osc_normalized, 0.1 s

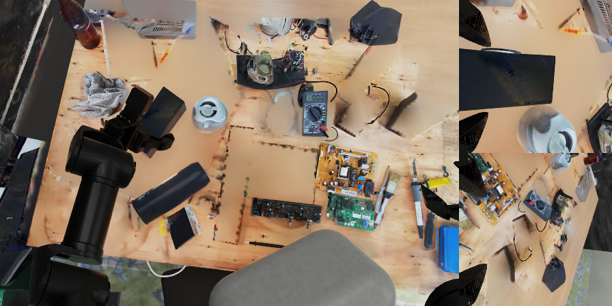R 264 -453 183, 75 29 -60, 37 -93 2, 92. L 553 170 27, 36 -39 -85, -72 -69 1, 92. Camera 164 49 1202, 23 -5 -97, -20 -98 0

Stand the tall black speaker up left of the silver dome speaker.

[0.000, 0.000, 0.000, 0.000, 0.000, 0.000, -1.00, -0.018, 0.010, -0.001, -0.038, -0.033, -0.001, -1.00]
